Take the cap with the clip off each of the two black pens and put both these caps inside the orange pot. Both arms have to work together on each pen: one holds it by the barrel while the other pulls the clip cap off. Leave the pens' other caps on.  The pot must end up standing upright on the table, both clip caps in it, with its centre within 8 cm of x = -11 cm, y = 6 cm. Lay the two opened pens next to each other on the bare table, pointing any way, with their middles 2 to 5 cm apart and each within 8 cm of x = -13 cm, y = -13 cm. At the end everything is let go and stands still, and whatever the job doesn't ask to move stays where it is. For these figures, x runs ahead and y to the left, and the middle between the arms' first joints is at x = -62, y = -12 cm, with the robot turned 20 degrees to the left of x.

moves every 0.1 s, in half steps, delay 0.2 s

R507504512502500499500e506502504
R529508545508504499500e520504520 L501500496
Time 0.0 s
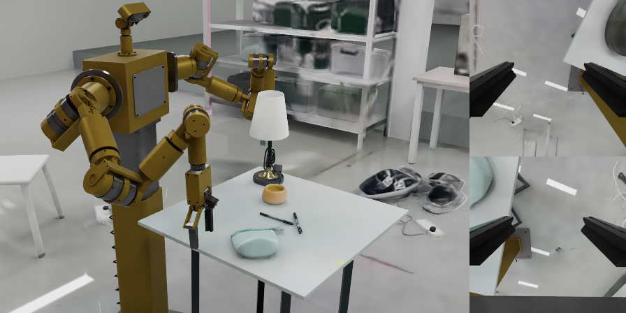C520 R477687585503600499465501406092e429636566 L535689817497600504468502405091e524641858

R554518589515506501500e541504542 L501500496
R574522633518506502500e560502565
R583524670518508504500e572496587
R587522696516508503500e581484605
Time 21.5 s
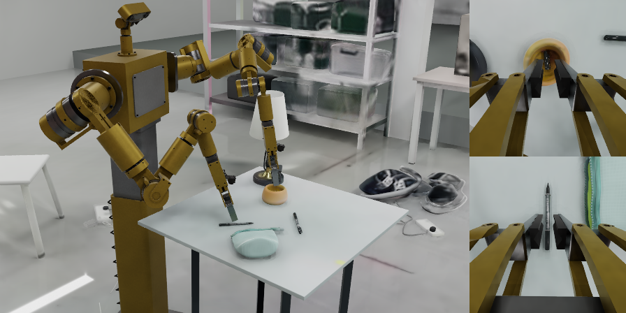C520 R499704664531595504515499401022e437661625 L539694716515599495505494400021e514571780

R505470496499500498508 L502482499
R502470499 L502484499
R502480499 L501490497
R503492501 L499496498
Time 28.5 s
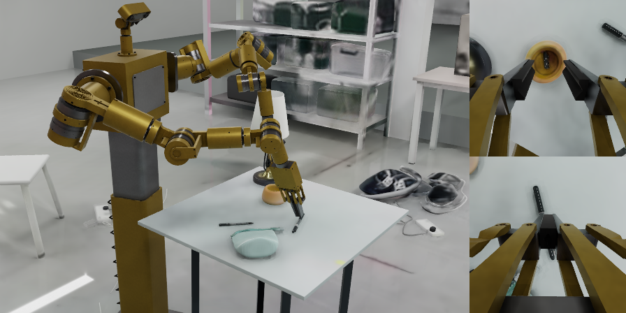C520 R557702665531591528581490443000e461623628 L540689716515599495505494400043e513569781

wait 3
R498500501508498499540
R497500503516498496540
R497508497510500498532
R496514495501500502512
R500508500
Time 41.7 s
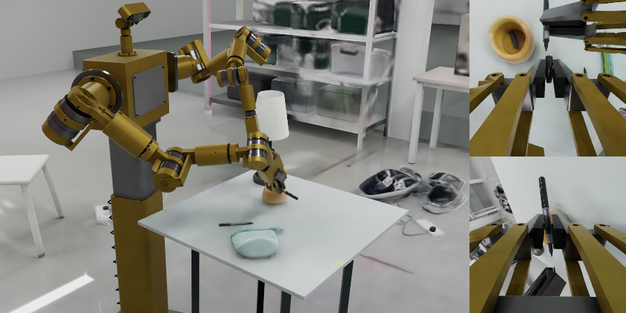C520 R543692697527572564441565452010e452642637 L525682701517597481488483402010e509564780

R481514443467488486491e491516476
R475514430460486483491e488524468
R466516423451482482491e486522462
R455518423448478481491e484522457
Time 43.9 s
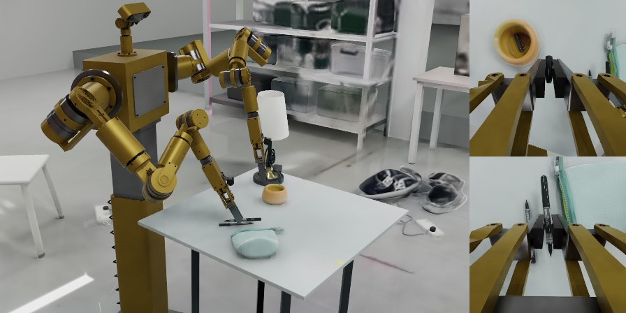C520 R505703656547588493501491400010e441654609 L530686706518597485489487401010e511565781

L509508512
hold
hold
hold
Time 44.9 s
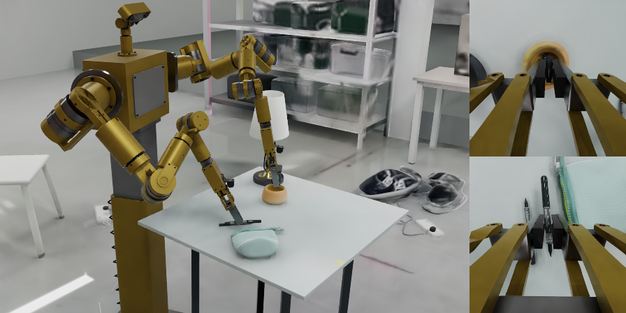C520 R505705656546588493500492400010e440655609 L540696715519598493493494400010e515572781

R503510497 L500526500
R499512498 L501530502
R499510498 L501520502
R499510498 L501514502
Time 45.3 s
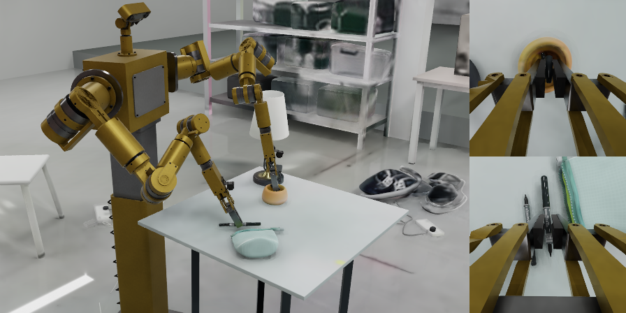C520 R504708657546588493500492400010e440654607 L540700715519598493494494400010e515574780

R500506500500500500514 L500506500500500500514
R500502500500500500509e504492494 L500502500500500500506
R500500500500500500507e506492493
hold
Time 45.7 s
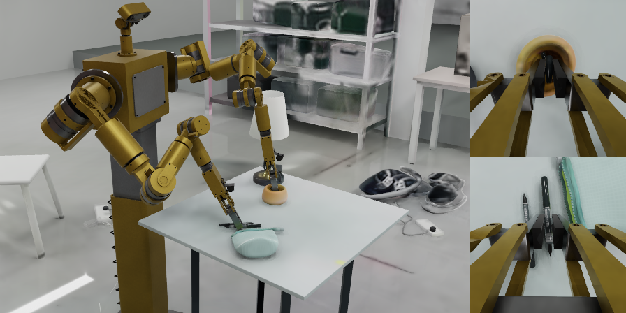C520 R504710657546589493500492400015e440655607 L540703715519598493493494400014e515576780

hold
hold
R500492500 L500488500
R500484500 L498476501
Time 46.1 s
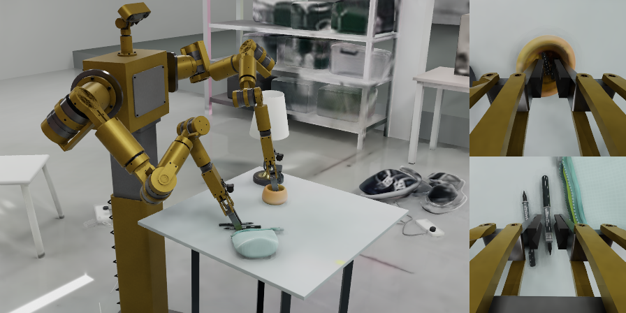C520 R504710657546589493500492400019e440654606 L540703715519598493493494400016e515576780

R501482502 L500470500
R501482502 L501470497
R501482502 L501470497
R503482501e516478492 L500470500
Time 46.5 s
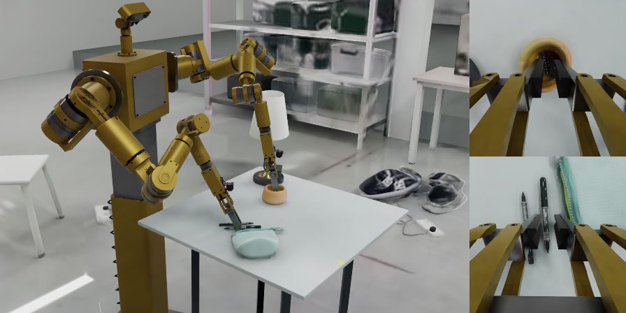C520 R504708656545589492500491400019e441652606 L540699715519598493493495400016e515574780

R503482501e516476492 L500472500
R503476497499498498537 L501478497498500501529
R502472499500500500537 L501482497498500501529
R502470499500500500525 L502482499500500500519
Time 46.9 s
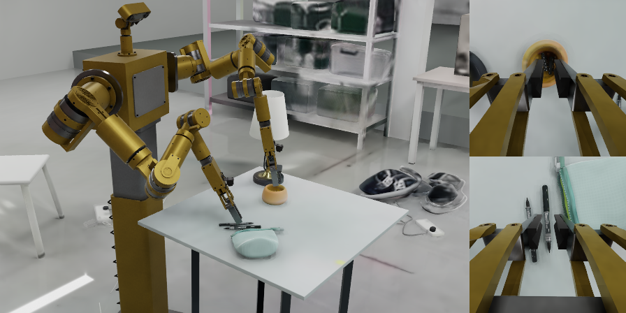C520 R504703657546589493500492400024e444649606 L540694715519598493493494400020e515571782

R503470501500500500506 L502482499
R503470501 L499484498
R503480503e515474495 L500490500
R503492501e509482490 L502496499
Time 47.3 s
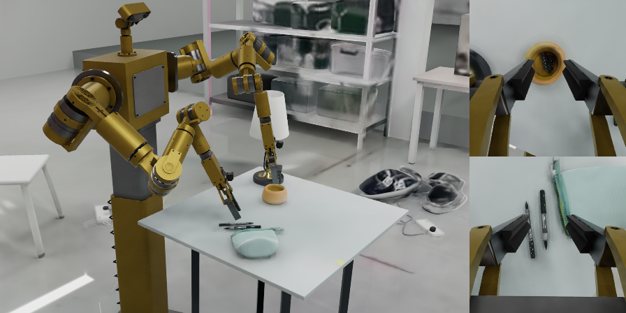C520 R503698656545589492500491400055e446646606 L539690715519598493493494400043e515569782

R503496497
hold
hold
hold
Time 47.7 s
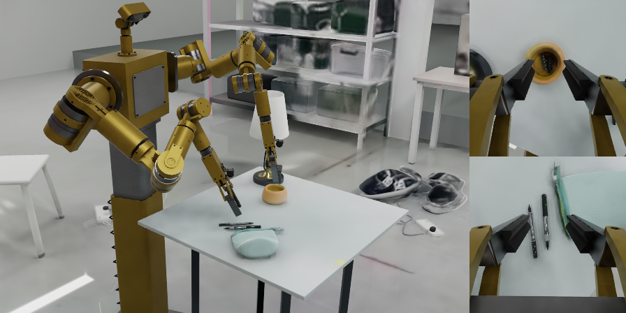C520 R504696657545589493500492400055e448643606 L540689715519598493493494400043e513568782

L488508513507508491500e474480482
L481524552521516477500e423452452
L491520569525516474500e411452448
L507502538513508484500e452474473
L507496508
hold
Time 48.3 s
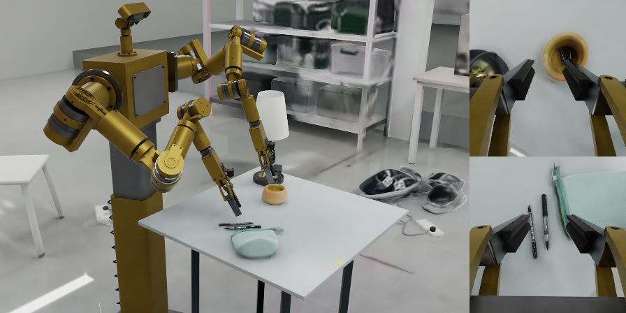C520 R504696657545589493500492400055e448643606 L537693725530595503485508401043e503562775

hold
hold
L503512501
L503524503
L504524505
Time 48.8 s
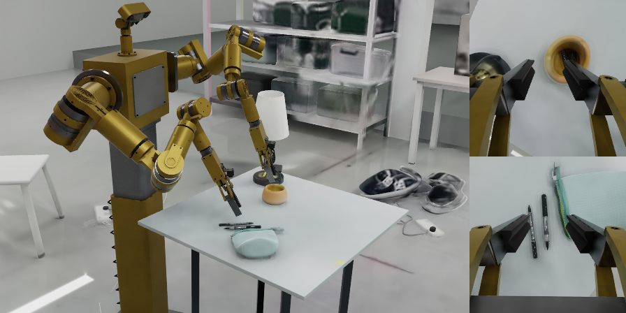C520 R504696657545589493500492400055e448643606 L538693725532595503485508401043e502562775

L506524504500500500496
L507526502e522524503
L505526502e525526506
L503526503
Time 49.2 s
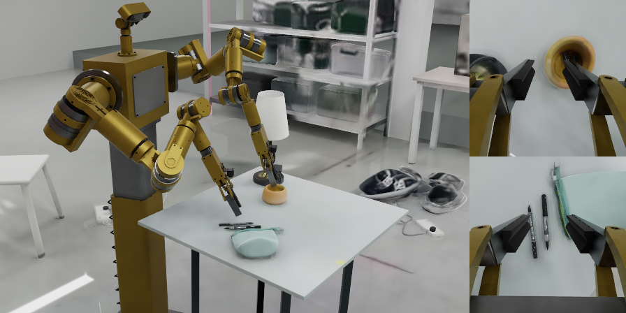C520 R504696657545589493500492400055e448643606 L540698725532595503485508401042e503564774

L503520503
L503514501500500500492
L503510501500500500492
L502506499500500500462e512510504
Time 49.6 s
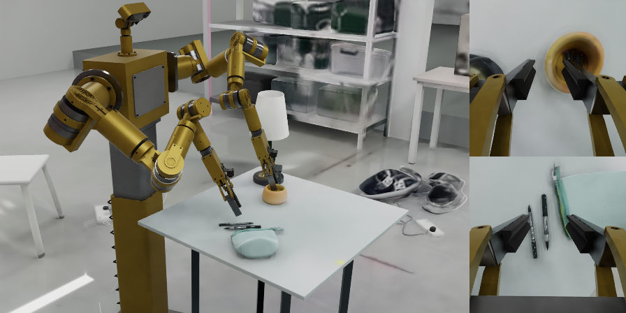C520 R504696657545589493500492400055e448643606 L540702726532595503485508402039e506568774

L500502500500500500467e511508507
L498502501499500503481
L500502500501500502483
L500502500500500500483
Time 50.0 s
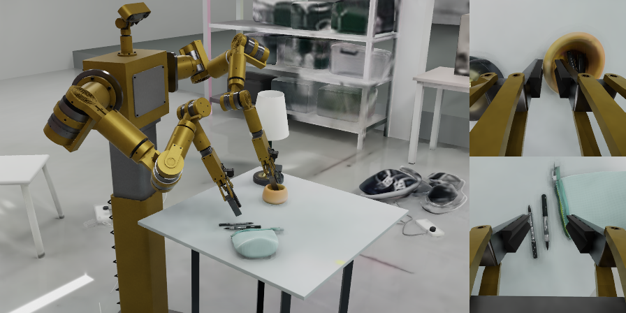C520 R504696657545589493500492400055e448643606 L541703726532595503485508402018e507569774

L497502499500500500483
L501488502
L500476500
L501470497
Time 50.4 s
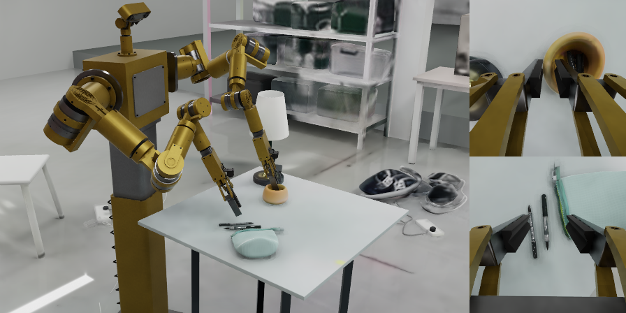C520 R504696657545589493500492400055e448643606 L541703726531595503485508401018e507569775

L501470497
L502470499
L502476499
L501488497
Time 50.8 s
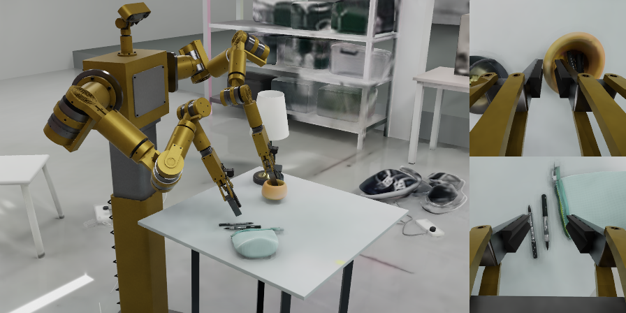C520 R504696657545589493500492400055e448643606 L540698726531595503485508402018e507567776

Le508504505
Le508504505
hold
hold
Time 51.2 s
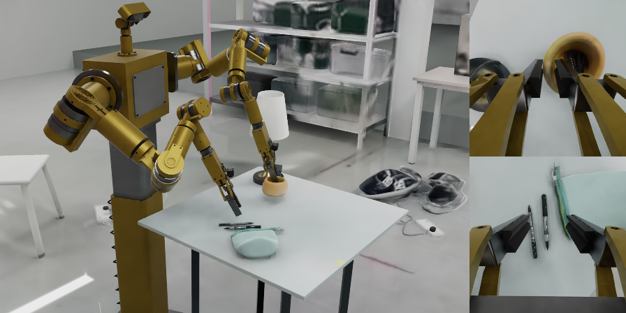C520 R504696657545589493500492400055e448643606 L541695726532595503484508402018e508565777

hold
L501500496500502500490e500502500
L501504480500512500490e501506497
L501506463501524502490e502512495
L503506450499532503490e502516493
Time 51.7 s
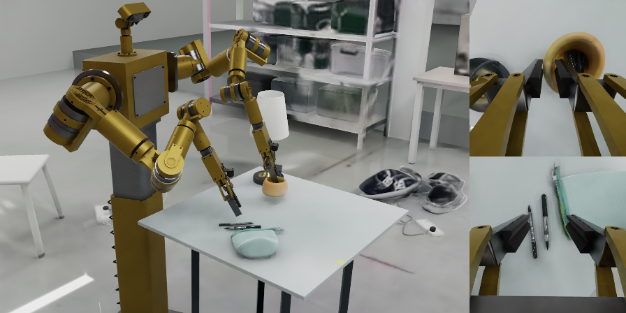C520 R504696657545589493500492400055e448643606 L541695725532595502482508402018e508566777

L501506440499538503490e504520492
L503506439500540500490e503524490
L502506442499536498490e500524489
L503506450499532498490e501520491
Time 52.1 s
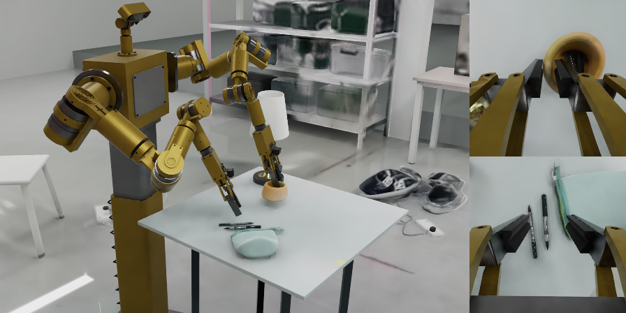C520 R504696657545589493500492400055e448643606 L542696714530595494457508410017e509570776

L503504461500526500490e502516493
L502502476500514500490e501510496
L498502490e499504498
hold
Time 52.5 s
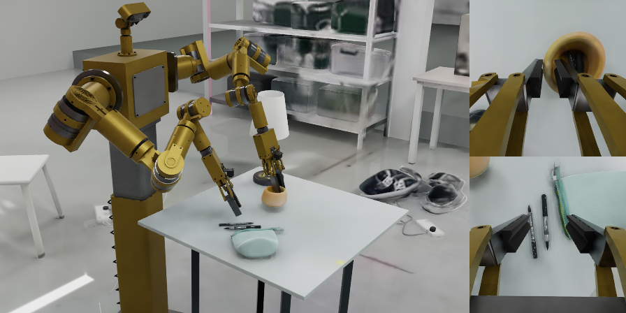C520 R504696657545589493500492400055e448643606 L543697704529595487438508422017e509573774

hold
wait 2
L500512500
L503524501
L501530502500502500490
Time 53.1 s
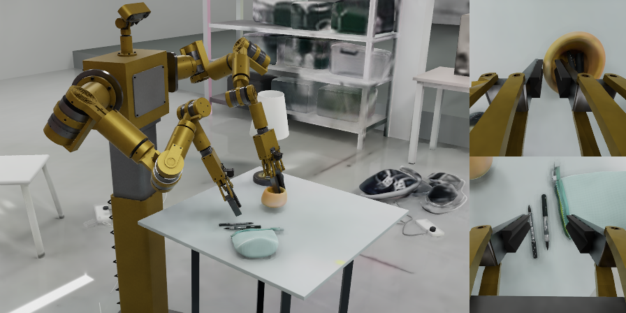C520 R504696657545589493500492400055e448643606 L543697703528595487437508423017e509574774

L501520502
L499512503
L500510500
L501506502500500500514e510512503
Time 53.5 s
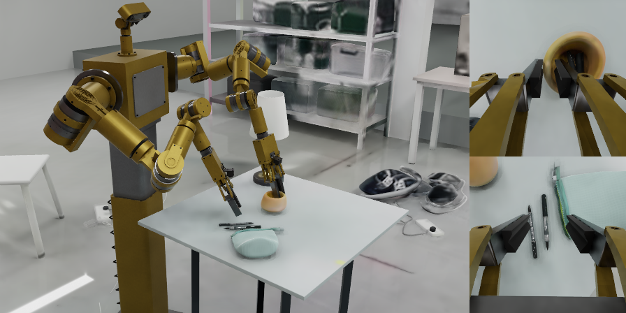C520 R504696657545589493500492400055e448643606 L543702703528595486436508423017e509577773

L501502502500500500513e508508505
L498502501500500500511
hold
hold
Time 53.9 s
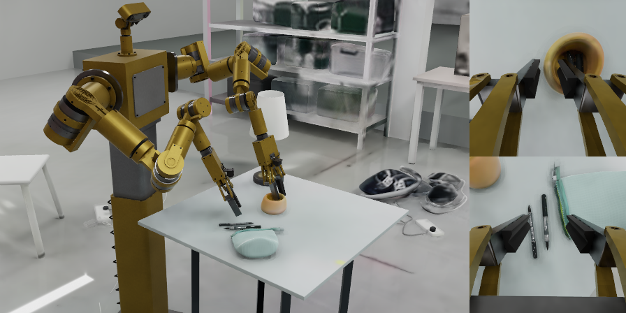C520 R504696657545589493500492400055e448643606 L543703702529595486436508424027e510578773

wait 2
L496490501
L492478503
L492472503
L494470502
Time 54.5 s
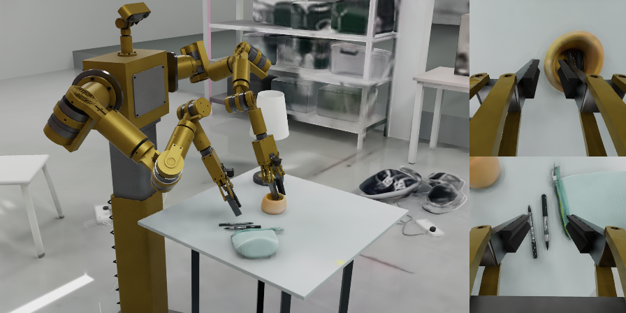C520 R504696657545589493500492400055e448643606 L542702703529595486436508424028e510577774

L494470502
L494474502e507488512
L494474502500500500531e509490514
L491474503499500503531
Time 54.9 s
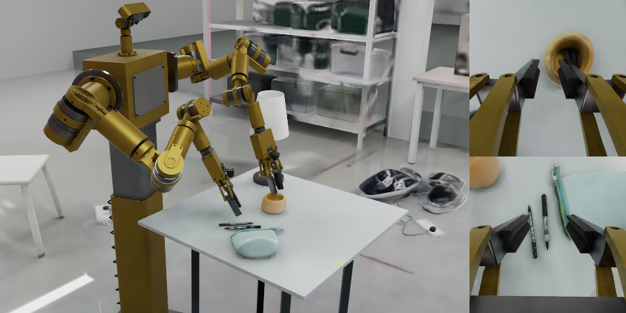C520 R504696657545589493500492400055e448643606 L540696704529595486436508424028e509572775

L492474503498500501520
L495472504
L494476502
L498488501
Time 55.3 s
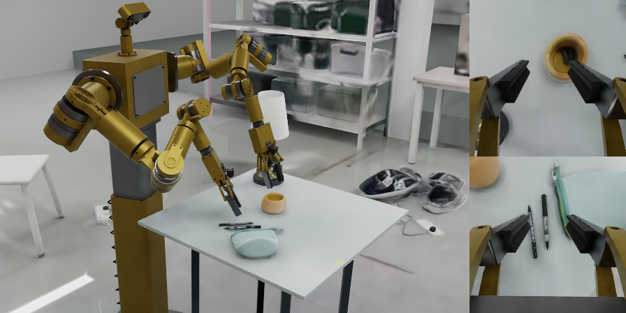C520 R504696657545589493500492400055e448643606 L539691704528595486436508424058e510570778

hold
hold
hold
hold
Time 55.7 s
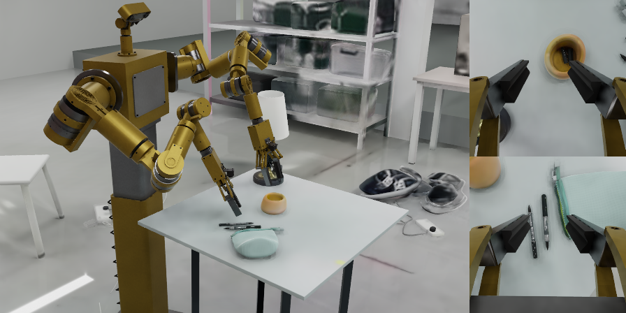C520 R504696657545589493500492400055e448643606 L538688705528595486436508424058e510568779

hold
hold
hold
hold
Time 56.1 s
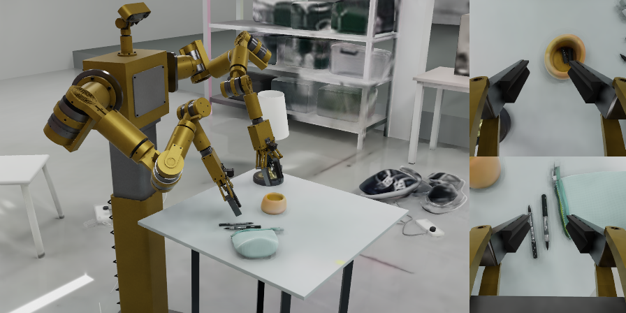C520 R504696657545589493500492400055e448643606 L538688705528595486436508424058e510568779

hold
hold
hold
hold
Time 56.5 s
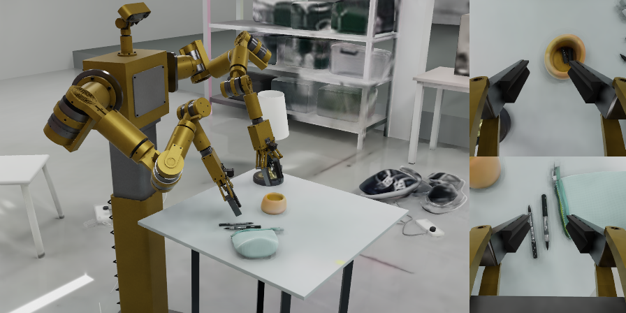C520 R504696657545589493500492400055e448643606 L538688705528595486436508424058e510568779

hold
hold
hold
hold
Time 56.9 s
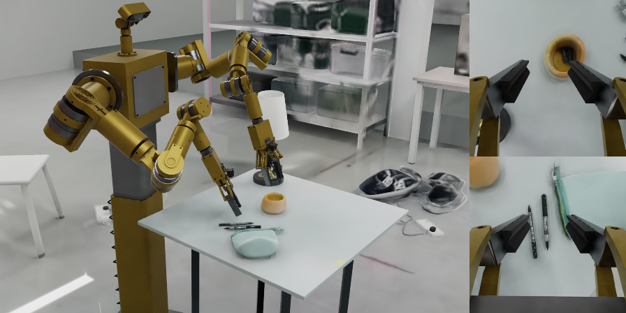C520 R504696657545589493500492400055e448643606 L538688705528595486436508424058e510568779

done
